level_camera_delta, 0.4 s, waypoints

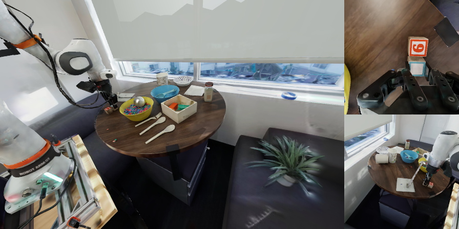R -396 347 595, 0 100 0, -83 0 56, 30. Camera 373, -6 60 80, 99 10 0

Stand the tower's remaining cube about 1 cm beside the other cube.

R502500500500500500477
